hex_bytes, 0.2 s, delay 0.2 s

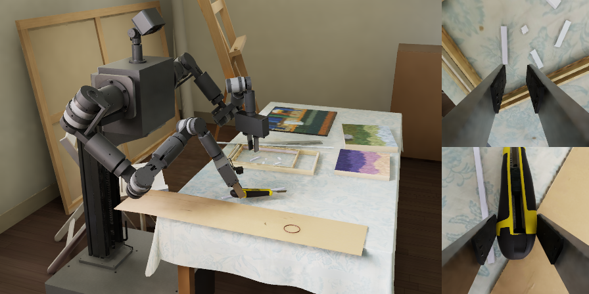R 69 777 1653, 49 87 9, 16 1 -99, 46. L 144 752 2048, 10 99 10, 71 0 -70, 24. Camera 823, 0 34 94, 100 0 0

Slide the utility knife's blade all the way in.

85962C83983782174EFCA800800800800800800B68
